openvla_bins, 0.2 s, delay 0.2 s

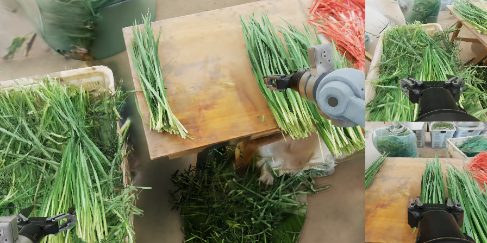R 253 -126 888, -17 -25 95, 97 -24 11, 64. L -324 212 827, -1 -23 97, 100 -2 1, 103. Camera 820, 0 -42 -91

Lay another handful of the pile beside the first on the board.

128 128 128 128 128 128 158 128 128 128 128 128 128 255
